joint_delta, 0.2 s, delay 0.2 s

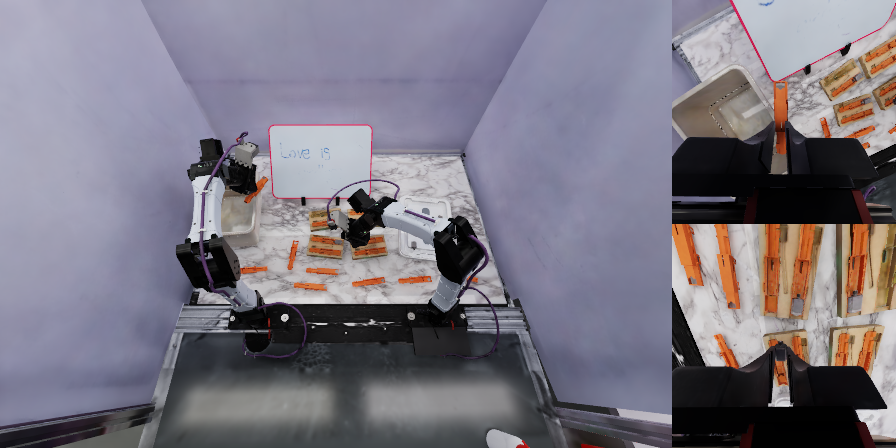R joints 41 102 73 -42 -21 -43, 255 -28 73, -2 48 -88, 100 -4 -5, 19. L joints 11 93 93 -53 27 29, 398 324 229, 59 -33 -74, -46 -89 3, 18. Camera -169 40 957, 49 0 -87, -1 -100 0

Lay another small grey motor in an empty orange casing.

R609550504654558663481 L622456339687384356482
